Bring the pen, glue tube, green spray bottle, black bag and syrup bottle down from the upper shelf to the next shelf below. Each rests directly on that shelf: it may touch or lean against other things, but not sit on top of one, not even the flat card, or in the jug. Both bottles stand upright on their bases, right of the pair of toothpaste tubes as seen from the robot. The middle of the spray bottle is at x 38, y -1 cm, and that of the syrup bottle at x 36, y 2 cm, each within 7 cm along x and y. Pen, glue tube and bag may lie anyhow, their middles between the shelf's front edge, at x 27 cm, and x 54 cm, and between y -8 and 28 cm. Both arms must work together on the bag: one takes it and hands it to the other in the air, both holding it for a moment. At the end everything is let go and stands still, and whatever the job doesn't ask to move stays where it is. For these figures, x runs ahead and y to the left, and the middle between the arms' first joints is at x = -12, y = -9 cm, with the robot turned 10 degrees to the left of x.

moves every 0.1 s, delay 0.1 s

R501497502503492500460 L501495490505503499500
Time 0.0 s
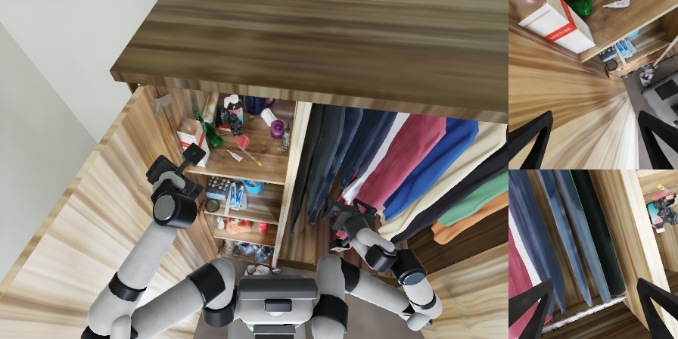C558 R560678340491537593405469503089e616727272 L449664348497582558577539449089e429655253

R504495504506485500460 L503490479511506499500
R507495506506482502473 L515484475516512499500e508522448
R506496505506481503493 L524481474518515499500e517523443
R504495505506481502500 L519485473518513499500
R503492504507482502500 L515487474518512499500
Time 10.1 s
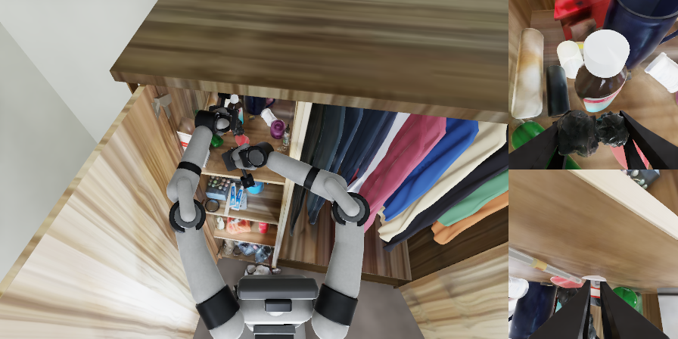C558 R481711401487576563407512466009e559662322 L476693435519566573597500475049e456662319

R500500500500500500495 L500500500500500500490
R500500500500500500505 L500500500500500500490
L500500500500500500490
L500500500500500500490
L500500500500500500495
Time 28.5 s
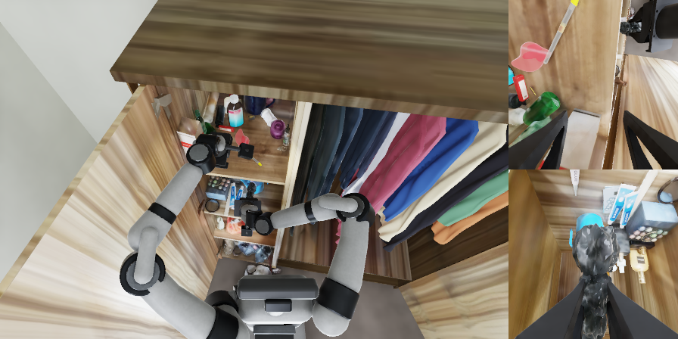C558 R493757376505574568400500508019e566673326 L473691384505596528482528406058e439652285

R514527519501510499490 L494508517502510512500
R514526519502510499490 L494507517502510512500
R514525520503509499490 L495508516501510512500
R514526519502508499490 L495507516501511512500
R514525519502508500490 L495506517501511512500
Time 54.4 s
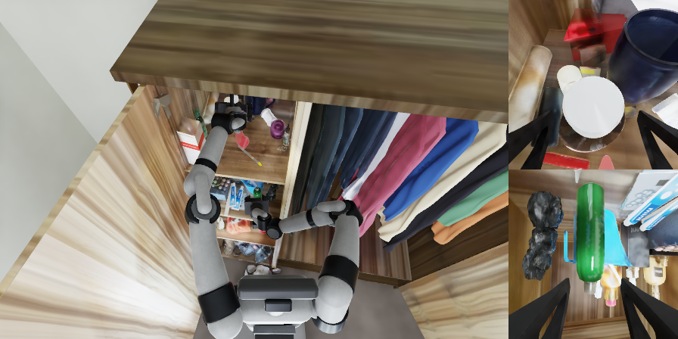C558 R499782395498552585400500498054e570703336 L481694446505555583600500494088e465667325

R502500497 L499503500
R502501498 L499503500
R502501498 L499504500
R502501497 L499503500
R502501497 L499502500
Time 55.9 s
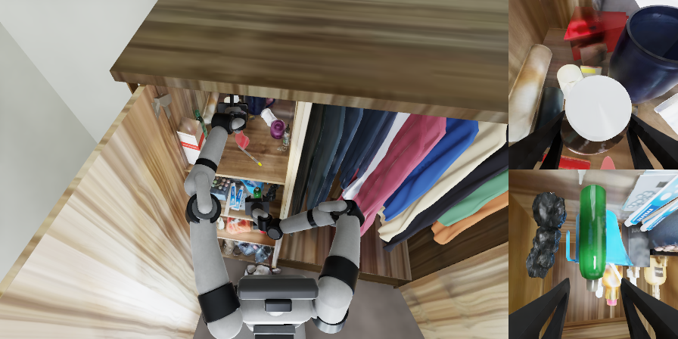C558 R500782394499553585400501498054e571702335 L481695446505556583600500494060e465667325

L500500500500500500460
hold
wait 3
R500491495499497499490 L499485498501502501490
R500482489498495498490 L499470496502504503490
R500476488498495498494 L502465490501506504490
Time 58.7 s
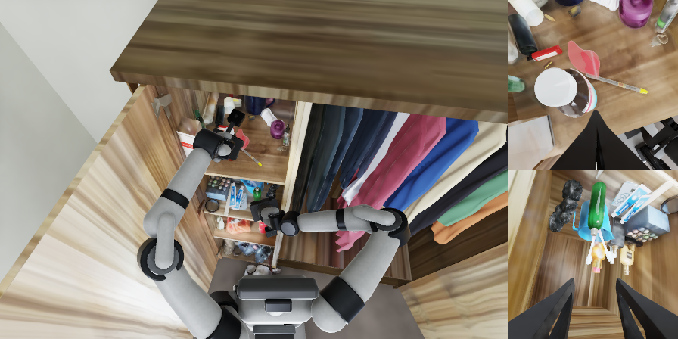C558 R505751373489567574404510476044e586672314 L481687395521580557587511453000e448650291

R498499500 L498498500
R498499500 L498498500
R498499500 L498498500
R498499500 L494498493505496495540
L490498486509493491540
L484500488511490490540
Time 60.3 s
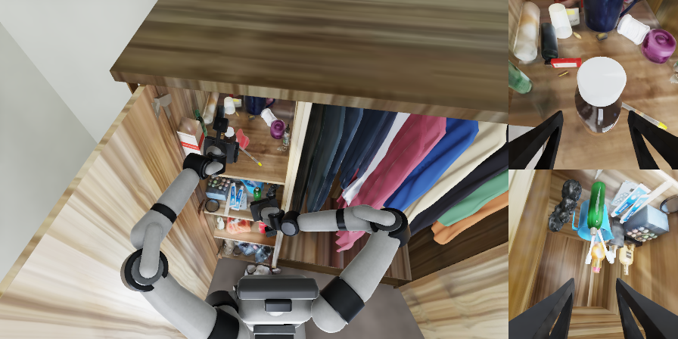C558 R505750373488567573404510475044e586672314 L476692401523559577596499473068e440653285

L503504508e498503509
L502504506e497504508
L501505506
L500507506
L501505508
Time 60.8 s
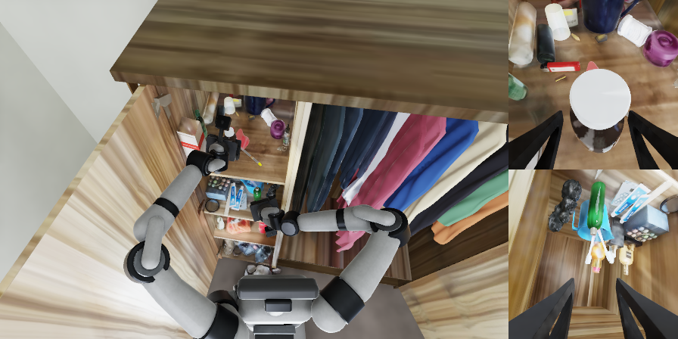C558 R505750373488567573404510475044e586672314 L478694404523559577596499472068e440654289

L501502506
L501501503
hold
hold
hold
hold
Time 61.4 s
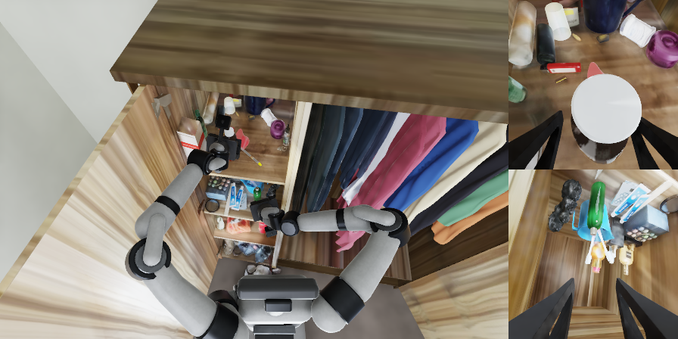C558 R505750373488567573404510475044e586672314 L478696406522559577596499473068e440655291

L501501501501500500460
L501500501501500500460
L500501500500499500460
L500502499499500500460
L500501499499500500460
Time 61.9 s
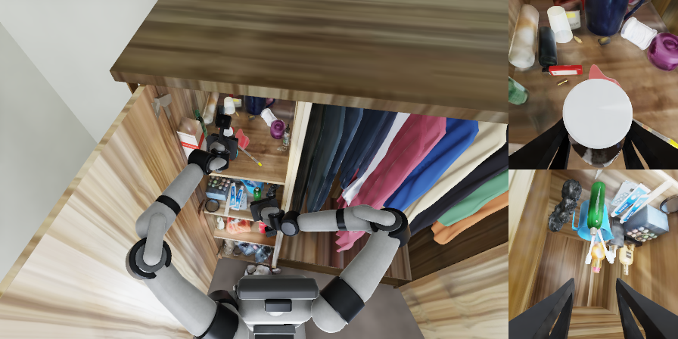C558 R505750373488567573404510475044e586672314 L477695407521558578596500474045e440655291

L501501499500500499460
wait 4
R501490498498499499500 L502491494498502502490
R502479495497497498500 L503482488497504505490
R503471496497497498500 L502480481496507507490
R505474495496498497500 L502478481498507506490
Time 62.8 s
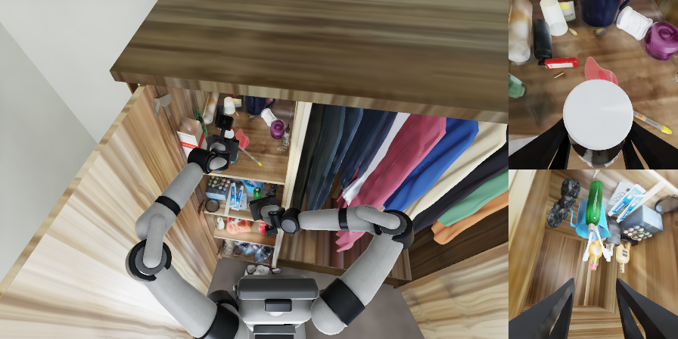C558 R504745372487569571405511472044e587669311 L479695403522564573595502469045e441654290

R504475494497498498500 L498478480499506505490
R504475493497499498500 L492481479499505505490
R505476492497500499500 L488487474497505505490
R504475493 L489491470496506505490
R504478494499500500500 L488496468496505504490
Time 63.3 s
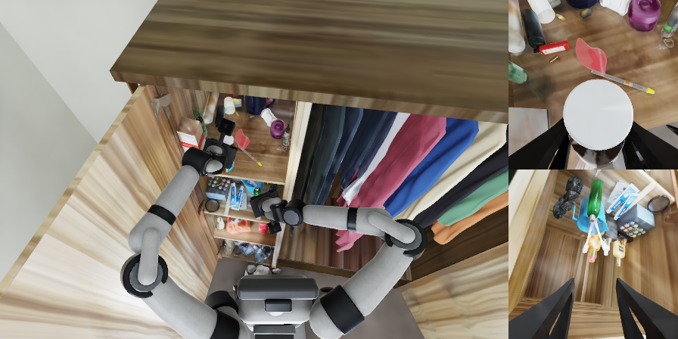C558 R505732368487573567406512469044e589663303 L477691390524572565590508458045e440652282

R503481494 L487501468496503504490
R503483494 L486506468495503504490
R502483495 L487513473495502503490e486508485
R503482497499501501500 L489519478495501502490e486509489
R504482498 L490523481495500502490
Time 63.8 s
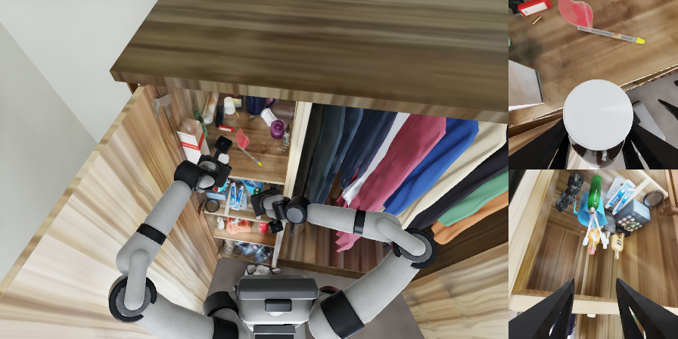C558 R505722365486574566406511468044e590660296 L473696374523581554586509450045e435654272

R504481501501502501500e499493486 L489527484495500502490
R504480504502503502500e498493487 L491528486496500502490
R504479504502503502500 L493528487497500502490
R504481506501503502500 L496528490497500502490
R503480508502503502500 L498528492497500502490
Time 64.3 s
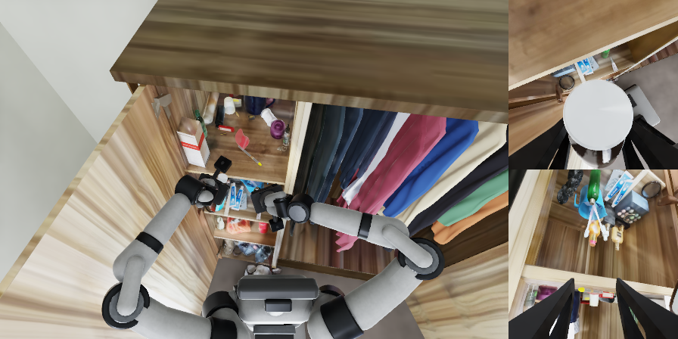C558 R505713364485572567405508470044e590657291 L470713365521587544585505448045e432657269

R504482509502503502500 L499528493498500501490
R502483509502502503500 L501530492498501501490e492507505
R500482512503503503500 L501530493498500502490e493506507
R499483513503503503500 L503531494498500501490
R496487514503502503500 L506530495498501501490
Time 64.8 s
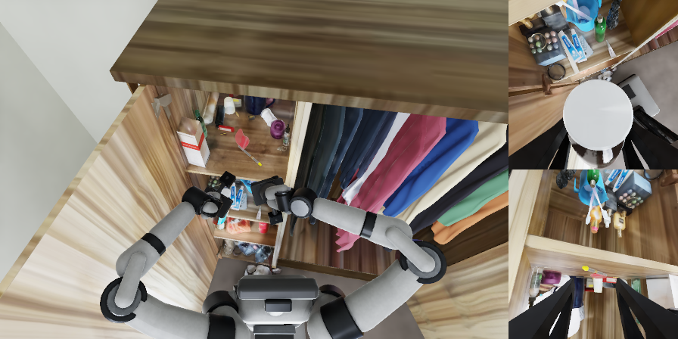C558 R505704368484569571404506472044e589656290 L471730359520591538584504447045e429660272

R493490516503502503500 L509531495498502502490
R492492517503502503500 L510530496499502502490
R492496519503502503500 L512531498499502502490
R492501520503501503500 L515530502500502502490
R491503520503501503500 L517530503500503501490
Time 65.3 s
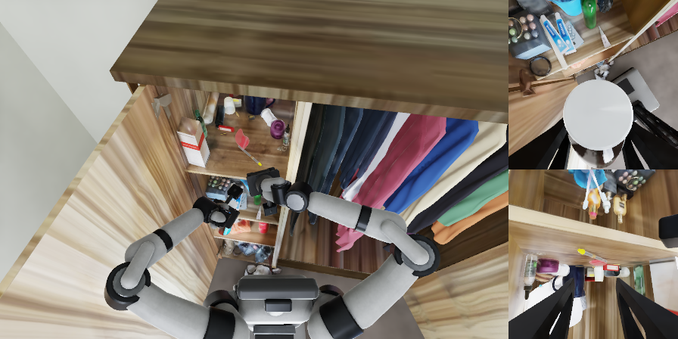C558 R502700374482564574403503475044e587656293 L475745355519592533583503444045e429661278

R493505520502501502500 L518530506500504500490
R495506521501500502500 L518529511501504499490e513501533
R497507521501500503500e500510519 L519527514502504499490e515502534
R500507519e501510516 L518524518502503498490
R501506516501501502500 L520522523503504496490
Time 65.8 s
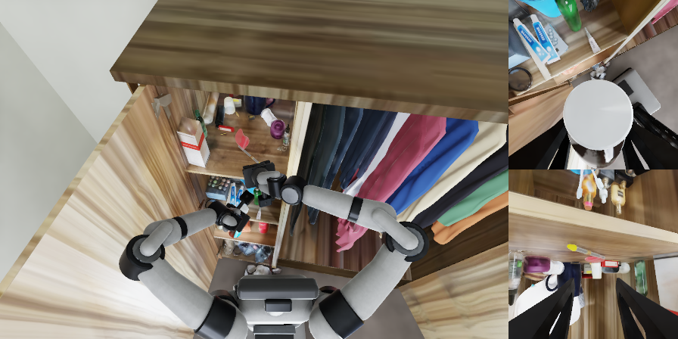C558 R498702383479561577404499473044e585658301 L486762358523592531579501439045e434662296

R501503515 L518522525503504496490
R501502510 L521519525503503494490
R501502506 L525516526504503492490
R502501504 L525515527505503492490
R502501504 L524515527505502492490
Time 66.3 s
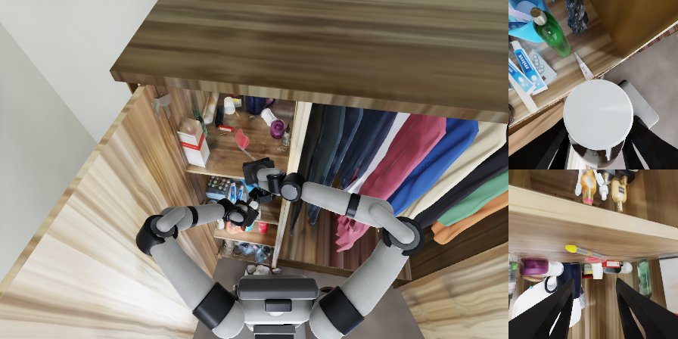C558 R497703387478559577404499474044e585660304 L496773369533588534576497435045e437670311

R502501504 L525514527506502491490e511518524
R502501504 L526513526507502491490e511519522
R502500503 L526514525510502491490
R501500502 L527516525511501490490
L519513518509500493490
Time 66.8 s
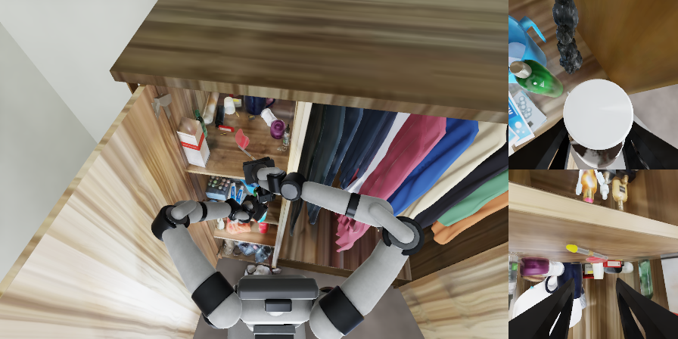C558 R497703388478559578403499474044e585660305 L509781381547577543573493432045e441680322

L513509514508499495490
L511506515509499495490
L509510514510499495490
L509511510510499496490
L505507506506500498490e509508507
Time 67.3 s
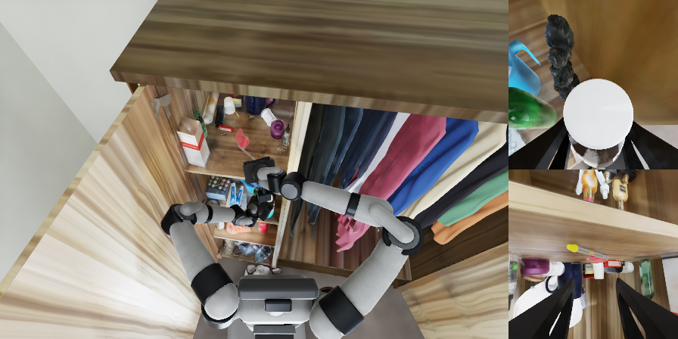C558 R498703388478559578403498474044e585660305 L516787386554565553573495431045e443691328

L504506505505500499490e509506506
L504502510507499499490
L505502509507499498490
L503504505504500499490
L500504504
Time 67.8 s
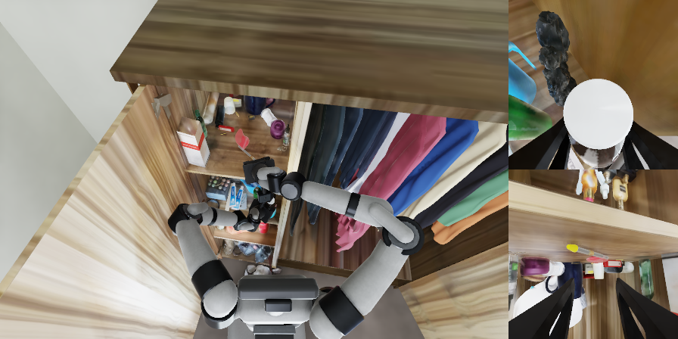C558 R497703388478559578403498474044e585660305 L518791387556560557573498431045e446697331

L499503505
L500502506
L500502505
L499501505
L497502505
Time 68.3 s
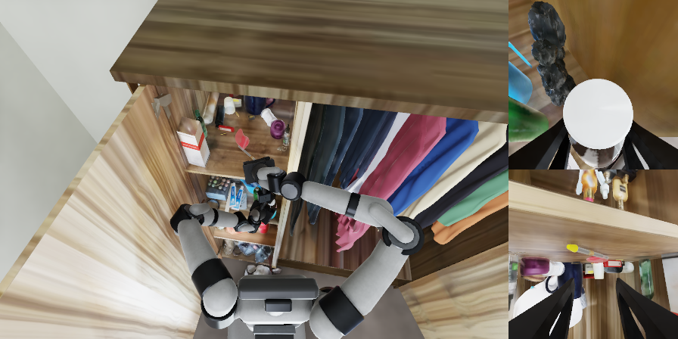C558 R497703388478559578403498474044e585660305 L518794387556559558572499431045e447699332

L497502504
L497502504
L497501503
L497501503
L497501503
L497501503
L497501503
L498501502
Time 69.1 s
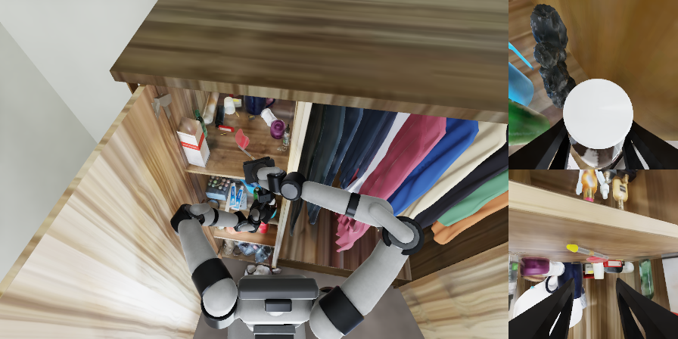C558 R497703388478559578403498474044e585660305 L518794388556559559573499431045e447700332

L498501501
L498501501
L498501501
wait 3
R503508505503499501500 L499501500500499500522
R505515510507498501500 L499501500500499500522
R506524508506498501500 L500501499500500500520
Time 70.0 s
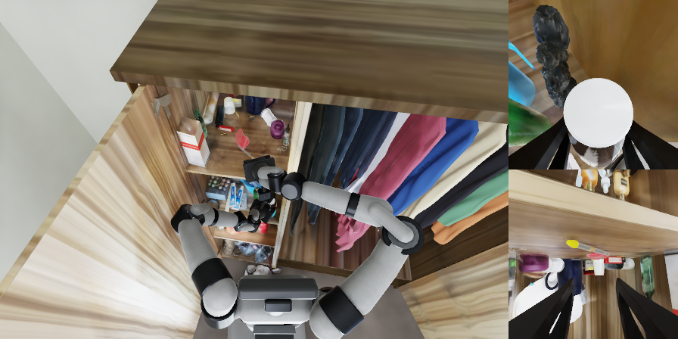C558 R497702389478556580403498474044e585660305 L518794388556558559573500431046e447700332

R505521507506498501500 L502498499
R503514506505499501500 L502497500
R503512504504499501500 L502498500
R501508501503498501500 L502499500
R500507499e505507503 L502499500
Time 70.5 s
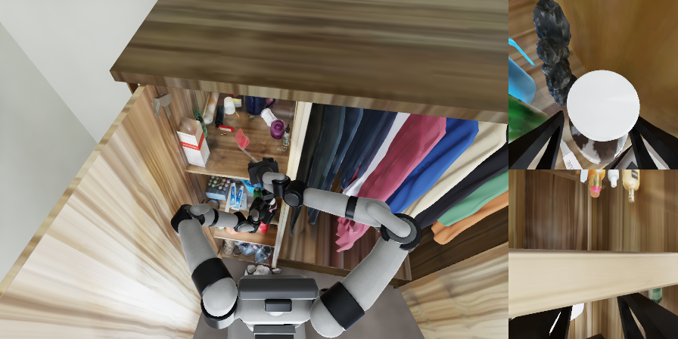C558 R500711395475546585404500472044e588665308 L517794388555559559573500432066e447700332

R498504498501498501500e505506503
R495502496
R493502494500496500500
R492502493500495500500
R494502494500496500500
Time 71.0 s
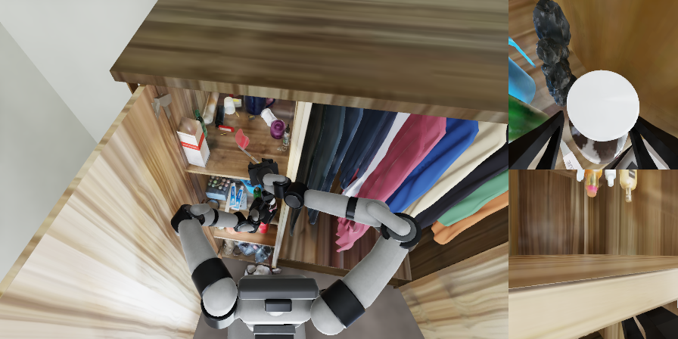C558 R499712395472544585405500469044e589667309 L517794388555559559573500432066e447700332

R494502494501496500500
R492502494501495500500
R494503494500496500500
R496503496500496500500
R495503495500496500500
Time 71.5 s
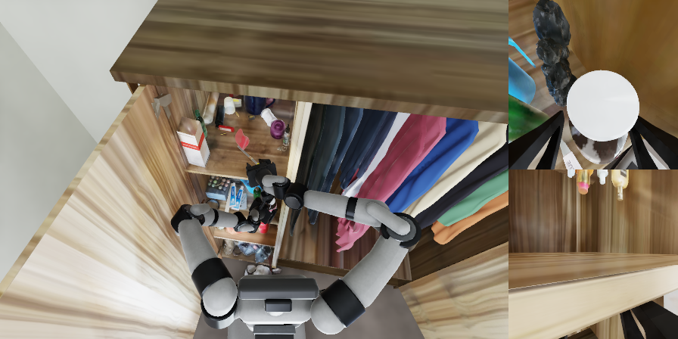C558 R497712394466542584407500463044e589667309 L517794388555559559573500432066e447700332

R497503496
R498503496
R499502497
R499502497
R499502497
R499502497
R499502497
R499502498
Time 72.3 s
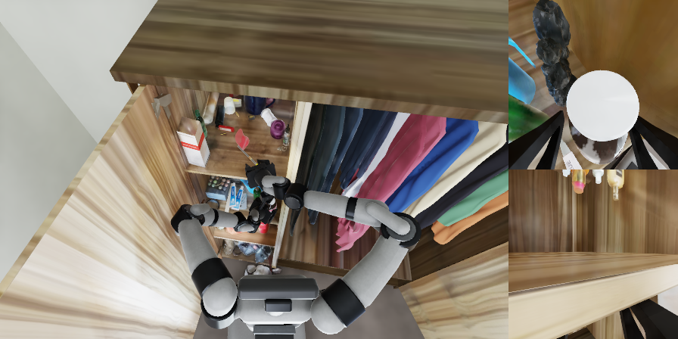C558 R496712393464542583408500460044e589668309 L518794388555559559573500432066e447700332

hold
hold
hold
R500500499500499500460
R500501499500499500460
R501501500500500500471
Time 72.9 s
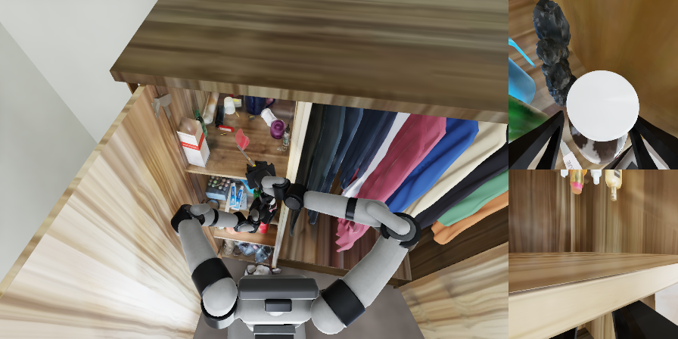C558 R495712393463542583409500460019e589668309 L518794388555559559573500432066e447700332

R500501500500500500491
R500501500500500500493
R500500500500500500493
R500501500499500500493
hold
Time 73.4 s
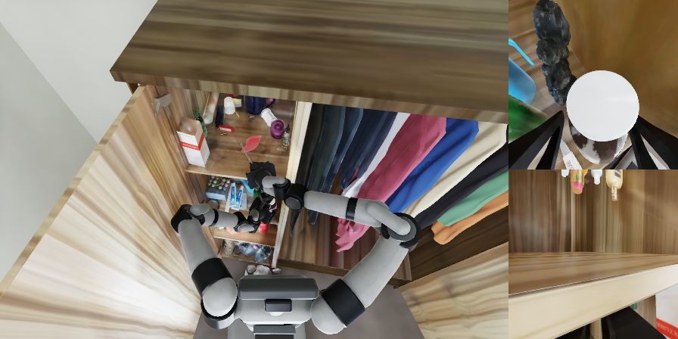C558 R495712393463542583409500459007e590667308 L518794388555559559573500432066e447700332

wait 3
R506501486500501500493 L499498499
R512501472500501499493 L497498497
R514503465500502498493 L497498496
R516496469 L495497496
R517489470500501498493 L494494495
R516485473 L494493495
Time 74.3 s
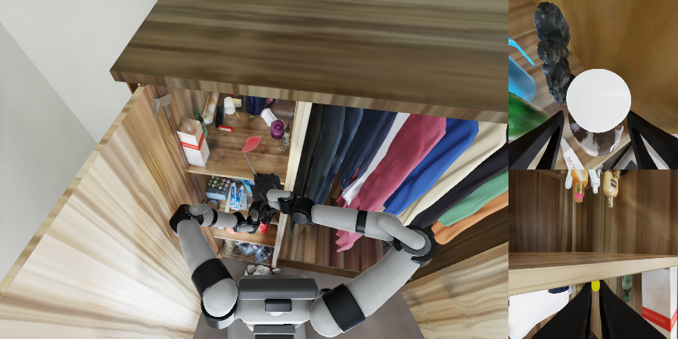C558 R500712379464543583408501460007e594665298 L517793387556559559573500431066e446699331

R517481475499500497493 L493493495499500501500
R518480474497499497493 L492493494
R518477477498499497493 L492493494
R518480476497498497493e501494454 L490492492498500503500
R519485472494498496493e499496454 L488490489497500504500
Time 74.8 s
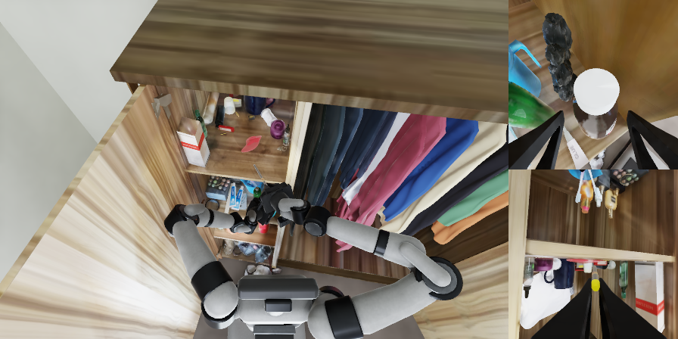C558 R509707365466552578410504458007e599663280 L514789384556560558572500431066e444693329

R520483475495498496493 L489487490498499503500
R522485478494499497493 L488484491498499504500
R525490477492499497493 L487481490497500506500e489478484
R524493478493499496493 L489477493497500506500e490477483
R525502486493501496493 L487476492497501507500
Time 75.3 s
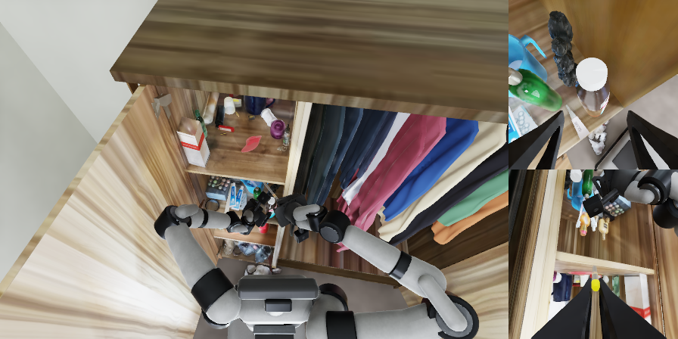C558 R519705350467567566412504452007e600664263 L510781379551567554571503430066e441683323

R525513491492502496493 L485476487496503508500
R526518493491502496493e498503490 L483475487496503508500
R517526501493502496493e497499501 L481478488497502507500
R506525510498501496493 L482479487498502506500
R499528513499500496493 L483480486497501505500
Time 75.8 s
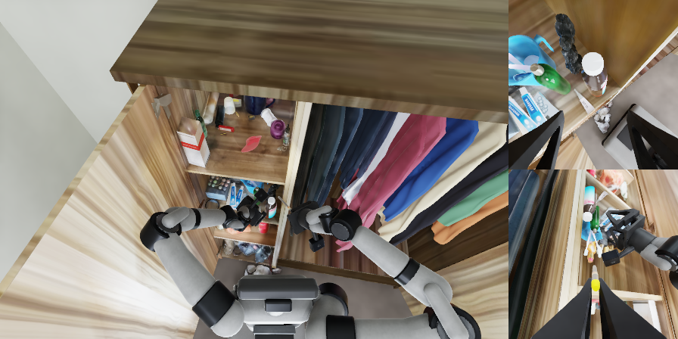C558 R530715346473579555411503454007e600665260 L503769373545575548566507425066e438670311

R496534513498501497493 L483479487497501505500e487487471
R490531515 L483480487498501505500e486490471
R487530514 L483480487499501505500
R486531514 L483479487499501505500
R484530514 L484478488499501504500
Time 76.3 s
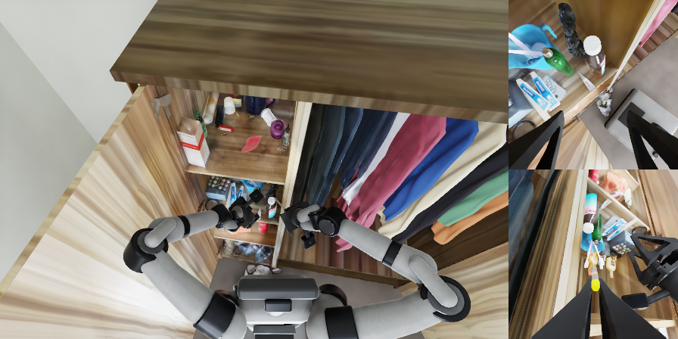C558 R527732352476581554411504454007e599664273 L495759366540581543563509423066e434664297

R484529514 L485478488499501504500
R484529515503501500493 L485477491499500504500e489499471
R485529517505502500493 L486475495499500503500e488502474
R484529515504501500493e488504536 L486475497500499502500
R484528514504501500493e486506537 L486477497499498502500
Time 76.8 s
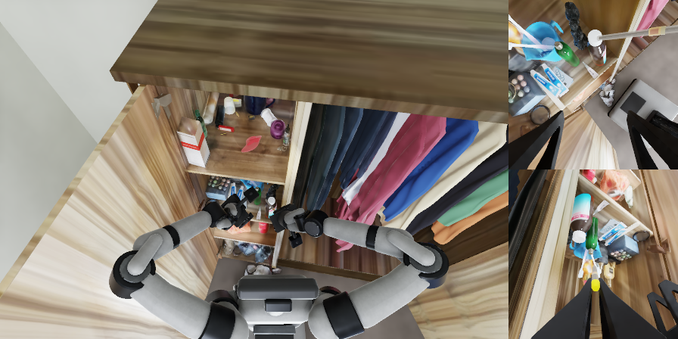C558 R518748358476580555411504455007e596665291 L488747361535585540562512422066e430661283

R483527515505502500493 L491473499499498501500
R482528514505502501493 L493470502
R482529513505502501493 L492471503500496500500
R482529514506503501493 L494471504500496500500
R481529513506503501493 L496471504500497500500
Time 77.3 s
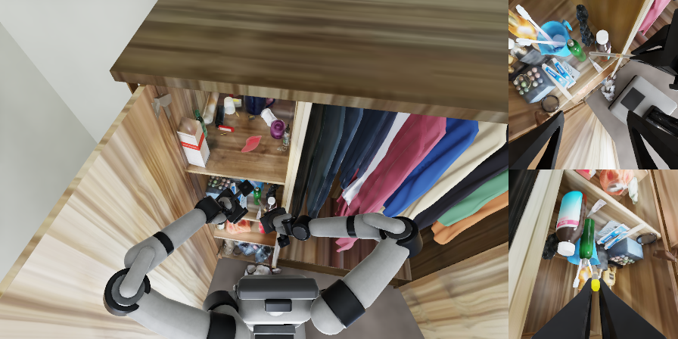C558 R510763364477575561409506458007e590672309 L484734361532586540564512424066e430659275

R481529512506503502493 L496472506500496500500
R481529512506504502493 L497472507500495499500e499499499
R482529512506504502493 L499472507500496499500e499499502
R482529514507505502493 L500476511499496499500
R484529515508506502493e485543524 L498480515499495499500
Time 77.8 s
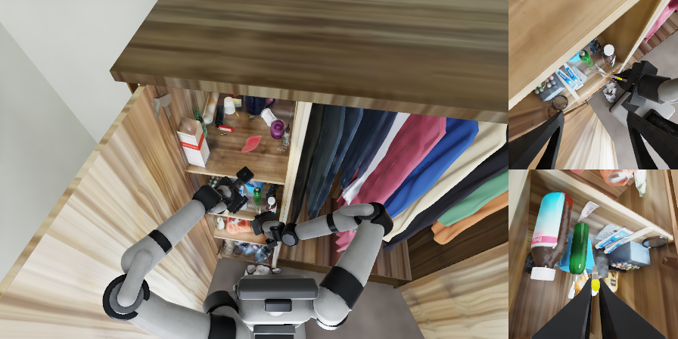C558 R502778370479569570406507465007e582687326 L484719365530585543568513428066e431657273

R483529515507506502493e485545520 L504478516499497499500
R485529515507507502493 L505481520499497499500
R485526520508508503493 L505485526499496498500
R488519514506506503493 L505493520498497499500
R491519513506507502493 L505494523498498499500
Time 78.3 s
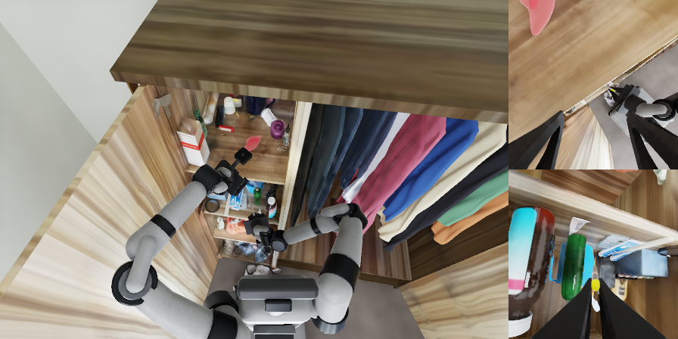C558 R496794377486560579403508477007e573707334 L485708375529584545573511432066e435655281

R491521518509509502493 L506492529499497498500
R493517514506507502493 L505495523
R493516508505505503493e491529499 L506499522498498499500e506503526
R494514512507506503493e490530497 L506496526498497499500e507504529
R497514511505507502493 L504497525
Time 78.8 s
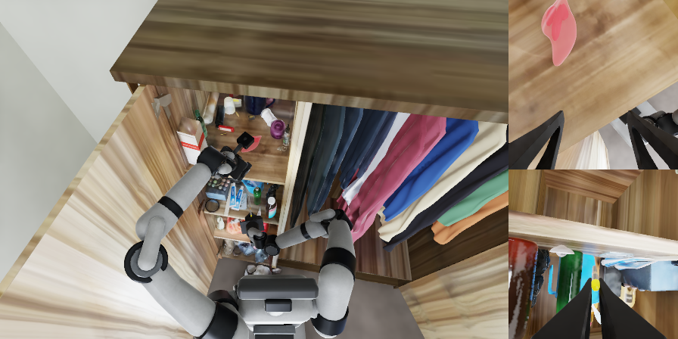C558 R493804383494552585401508488007e567721336 L488703387530584545576508435066e440654291

R496507507504504502493 L502503519499498500500
R496502507504503503493 L503500518
R501502507504504502493 L504498517500498500500
R501502505503503502493 L503500513
R500500505503502502493 L503501510499499499500
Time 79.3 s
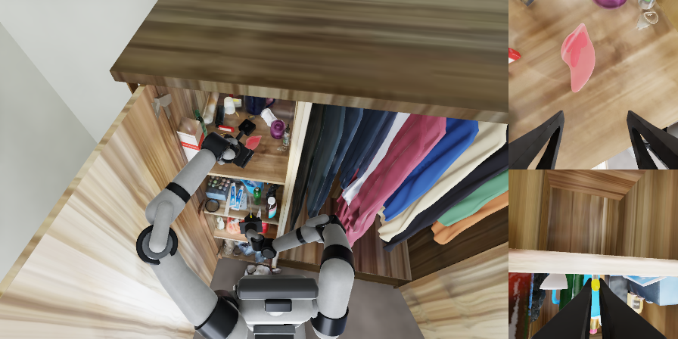C558 R493809384498548588400506495007e563730335 L489702397530584546578507437066e443655300

R500500505503502501493 L501500508
R500499504502502501493 L500501507
R500499503 L501501507499499500500
R500499503 L502501507
R500499503502502501493 L502501506
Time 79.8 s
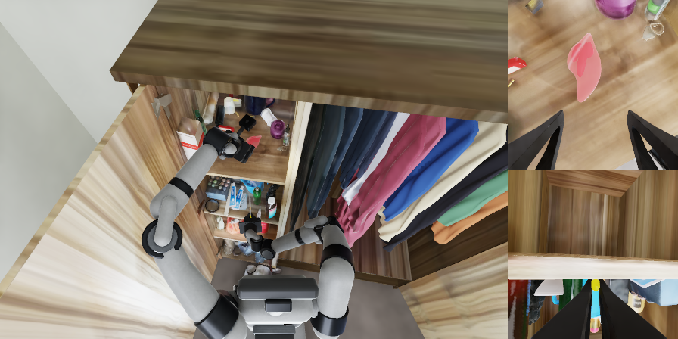C558 R492810385499546589400505496007e562732334 L490701401530583547579506439066e445656303

R500499502 L501502505500499500500
R500499502 L500502503
R501498502 L500502502
R501498502
R501498502
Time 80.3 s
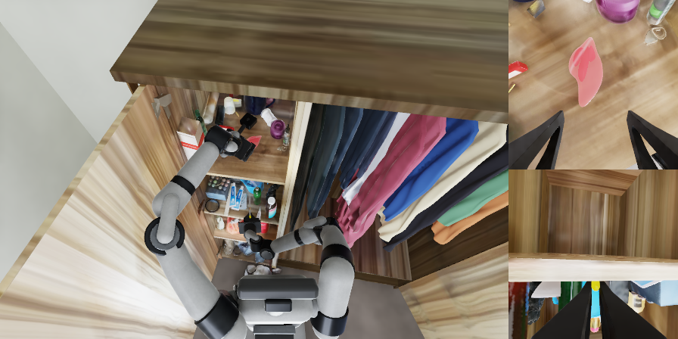C558 R492810385499545589400504497007e562732334 L490701402529583547579507439066e446656305

R501498502
R501498503 L499501501
R500498503
R500498502
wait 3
R500499500500500501514 L502504505498500500505
R500500500500500501514 L505507511496499500505
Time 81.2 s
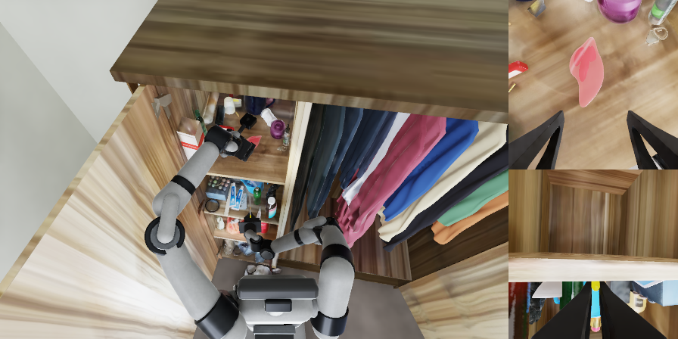C558 R492810385500545589400504498008e562732334 L490701403529583547579506440066e447656306

R500498499500499500512 L508511512495500501500
R500496498 L510513512495501501500
R499494496499499501500 L509511512495500501500
R500494494 L508511512495500501500
R502493493498499500500 L509511511496501501500
